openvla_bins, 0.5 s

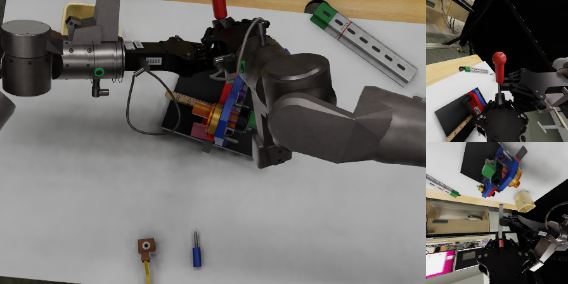R 15 -155 883, -27 -45 85, -95 26 -16, 10. L 12 -118 912, 96 -4 28, 27 45 -85, 8. Camera 1087, 0 -20 -98

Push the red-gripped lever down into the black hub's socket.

127 128 128 128 128 128 0 122 130 125 128 128 128 70
